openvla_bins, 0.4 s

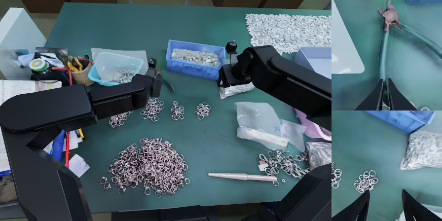R 223 -102 572, -13 23 97, 97 -18 17, 47. L -65 -96 677, 5 -5 100, 97 22 -4, 7. Base. Camera 583, 6 -47 -88

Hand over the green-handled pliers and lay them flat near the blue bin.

127 129 129 127 129 126 123 128 128 132 129 129 127 0 128 128 128
